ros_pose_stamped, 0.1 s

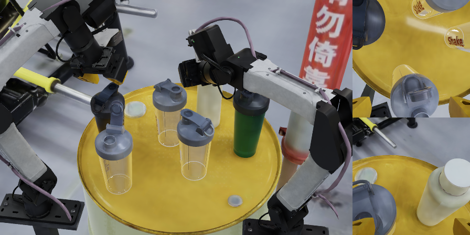R 289 -63 271, 76 31 -58, 41 -91 6, 60. L 183 149 304, 23 -28 -93, -24 -95 22, 59. Camera -702 -127 1043, 72 9 -69, 12 -99 0
right_pose: {position: {x: 0.2891, y: -0.0627, z: 0.2714}, orientation: {x: -0.866, y: -0.200, z: -0.454, w: 0.072}}
right_gripper: {position: 0.0596}
left_pose: {position: {x: 0.1830, y: 0.1486, z: 0.3039}, orientation: {x: 0.978, y: -0.104, z: 0.131, w: 0.127}}
left_gripper: {position: 0.0586}

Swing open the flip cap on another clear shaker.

right_pose: {position: {x: 0.2832, y: -0.0354, z: 0.2544}, orientation: {x: -0.843, y: -0.304, z: -0.422, w: 0.134}}
right_gripper: {position: 0.0602}
left_pose: {position: {x: 0.1815, y: 0.1480, z: 0.3100}, orientation: {x: 0.974, y: -0.108, z: 0.139, w: 0.140}}
left_gripper: {position: 0.0595}
